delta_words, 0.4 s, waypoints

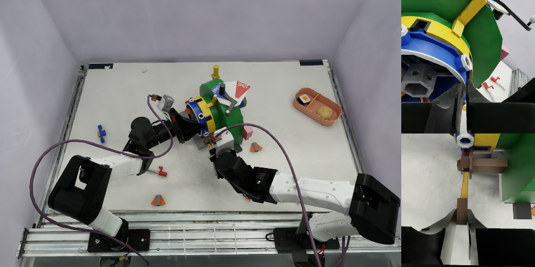R 33 839 400, -39 46 80, 89 -1 45, 14. L -19 771 487, 88 -6 47, 37 -53 -76, 5. Camera 971, -2 86 51, 100 2 0

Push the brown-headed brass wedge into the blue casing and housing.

R left 1 up 1 away 2 tipaway 0 close 14 L right 0 close 5
